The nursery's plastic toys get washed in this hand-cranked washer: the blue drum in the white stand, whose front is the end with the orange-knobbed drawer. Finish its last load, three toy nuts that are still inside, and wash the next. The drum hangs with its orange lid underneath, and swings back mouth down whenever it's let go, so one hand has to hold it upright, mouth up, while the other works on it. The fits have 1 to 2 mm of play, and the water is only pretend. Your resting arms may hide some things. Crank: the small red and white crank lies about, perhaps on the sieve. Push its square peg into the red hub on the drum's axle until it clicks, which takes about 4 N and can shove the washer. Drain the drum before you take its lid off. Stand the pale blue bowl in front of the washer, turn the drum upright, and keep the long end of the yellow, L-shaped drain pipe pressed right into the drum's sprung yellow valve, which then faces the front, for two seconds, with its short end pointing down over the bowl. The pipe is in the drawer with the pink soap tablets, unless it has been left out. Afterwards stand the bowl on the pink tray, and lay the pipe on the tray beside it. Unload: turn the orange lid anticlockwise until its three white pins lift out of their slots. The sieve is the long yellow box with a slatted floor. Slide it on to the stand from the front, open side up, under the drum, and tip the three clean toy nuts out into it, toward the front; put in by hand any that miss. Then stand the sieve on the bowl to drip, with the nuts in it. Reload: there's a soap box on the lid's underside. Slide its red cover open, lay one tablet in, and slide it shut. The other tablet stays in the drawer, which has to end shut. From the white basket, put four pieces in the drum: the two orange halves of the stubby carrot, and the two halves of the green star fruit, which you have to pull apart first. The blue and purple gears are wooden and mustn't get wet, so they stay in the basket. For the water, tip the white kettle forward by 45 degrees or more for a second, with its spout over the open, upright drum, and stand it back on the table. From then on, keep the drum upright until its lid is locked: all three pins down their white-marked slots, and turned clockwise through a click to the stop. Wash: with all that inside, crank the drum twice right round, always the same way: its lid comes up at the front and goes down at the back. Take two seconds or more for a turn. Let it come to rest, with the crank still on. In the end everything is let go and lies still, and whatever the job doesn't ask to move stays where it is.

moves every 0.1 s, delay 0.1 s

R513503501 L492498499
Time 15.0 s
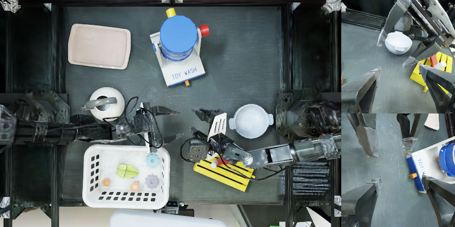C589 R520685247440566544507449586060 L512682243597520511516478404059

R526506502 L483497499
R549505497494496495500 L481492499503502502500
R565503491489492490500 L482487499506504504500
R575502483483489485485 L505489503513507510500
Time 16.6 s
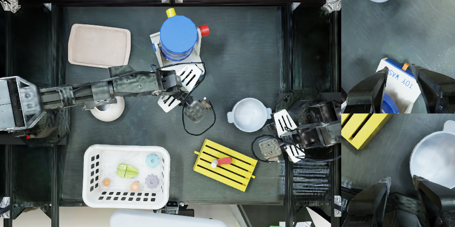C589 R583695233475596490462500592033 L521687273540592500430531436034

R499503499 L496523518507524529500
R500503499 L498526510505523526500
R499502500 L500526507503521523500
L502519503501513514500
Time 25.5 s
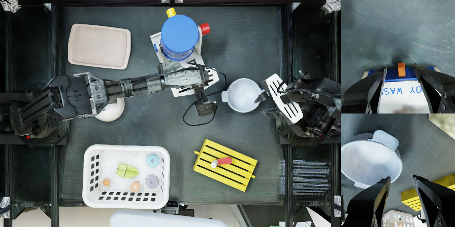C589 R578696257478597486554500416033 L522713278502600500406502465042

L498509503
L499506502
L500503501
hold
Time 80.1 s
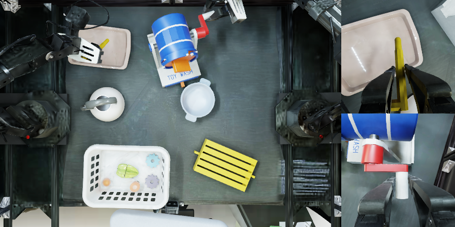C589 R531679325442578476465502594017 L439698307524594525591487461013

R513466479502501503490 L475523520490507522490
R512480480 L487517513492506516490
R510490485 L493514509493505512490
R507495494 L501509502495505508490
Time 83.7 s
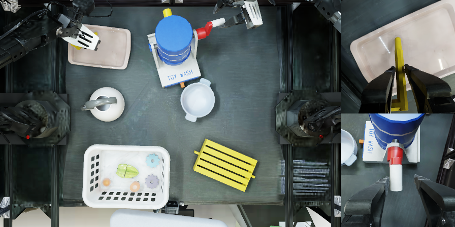C589 R537671319440577479467500594037 L432706315510597522589501454014

R507482498 L497505498512504493490
R515472500500497501500 L498506497512504492490
R522465502502496501500 L497507496512504492490
R516470485504490501500 L497507497512504492490
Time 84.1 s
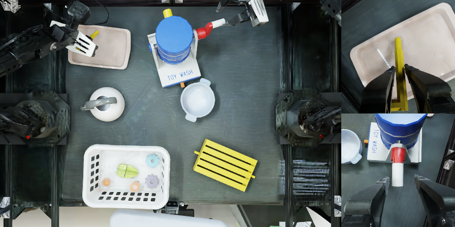C589 R541664319441577476463501593037 L432707315521591536586501449014

R507478468506484500500 L496507498512504493490
R494489444508473500500 L495507498512503492490
R486498427509465499500 L495508498513503492490
R483504420510460499500 L495508498512503492490
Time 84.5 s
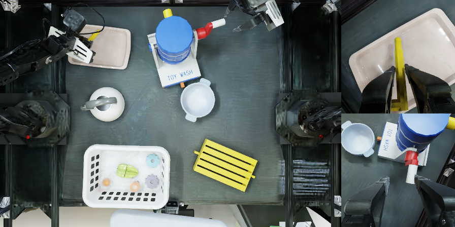C589 R542658305448579469440491579037 L432708315531582549583501445014

R483508421511459499500 L495509497512503492490
R486510425510459498500 L495511496511503492490
R487510428511459498500 L495513496510502491490
R488512430511459498496 L495515495508502493490
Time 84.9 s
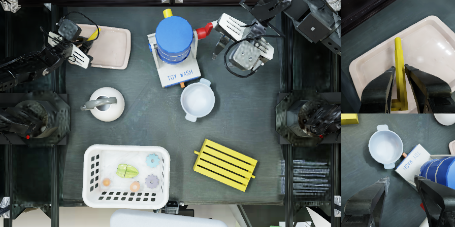C589 R536661280466585460410482539037 L432710316542569559581501442014

R488512432511459498500 L495517495505501495490
R490516434511459497500 L495517494502500498490
R489517436512459498500 L495515494
R488524438511459498500 L494511494
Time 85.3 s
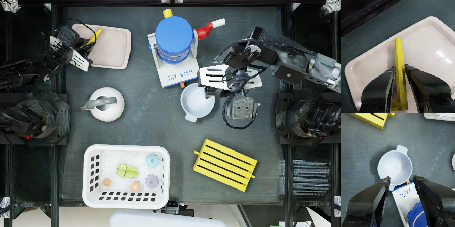C589 R532665257487591461403481488034 L433713317546563563580501441014

R487528440511459498500 L495508493
R488537443512460498495 L495507494
R487543445513460498495 L495506493
R488550445512459499500 L495506494
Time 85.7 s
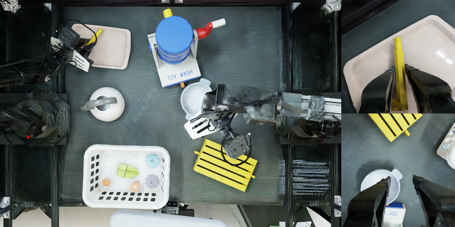C589 R528676236505596473420487441030 L432714317546563563581501441014

R490556446512459498500 L495505493
R493557455511465499500 L496504495
R496556462510469499500 L497503497
R499544478506481499500 L498501499
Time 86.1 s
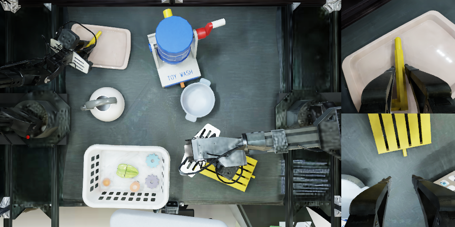C589 R525695220513599490453497412030 L432715315545564562581501441014

R502532489504490499500 L498501499
R504518497502496499500
R506511499501497498500
R506507499501498498500
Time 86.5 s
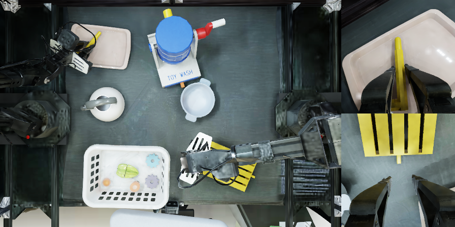C589 R524701217512599493460498409030 L431715315545564562581501441014

R506506499
R506505499
R507505499
R505504498
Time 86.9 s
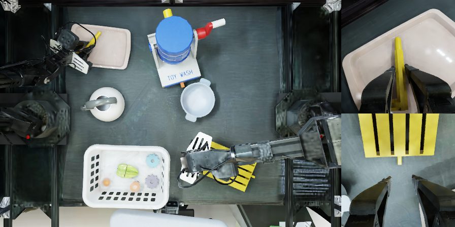C589 R525702217514599493460499408030 L431715315545564562581501441014

R503502498
hold
hold
hold
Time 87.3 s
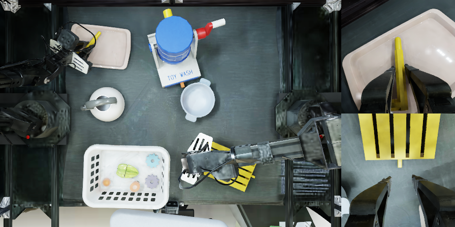C589 R525703217514599494461500408030 L431716315545564562581501441014

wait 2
R501512500 L500500500500500500514
R504525498 L501499501500501500512
R505531498 L500499500500500500510
R505531498
R503522498 L498488496
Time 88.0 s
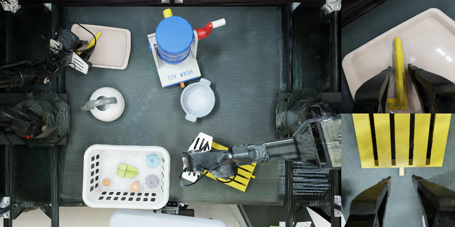C589 R527712217514599494461501408030 L431716315545564562581501441024

R502515499 L495475493
R501508498 L492458485502499497500
R501505499 L491446480505498495500
R501503499 L501450475504501493500
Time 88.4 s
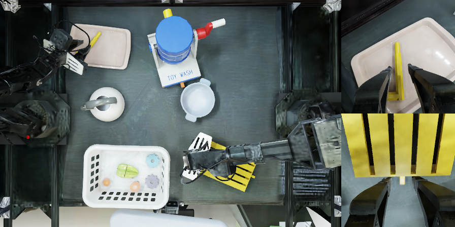C589 R527716216514599494461500408030 L429702311546561565582499443024

R501504499 L514460470503505493500
R501503499 L537477465495511498500
L553489461487514501500
R500500499500499500470 L569492460482512506500
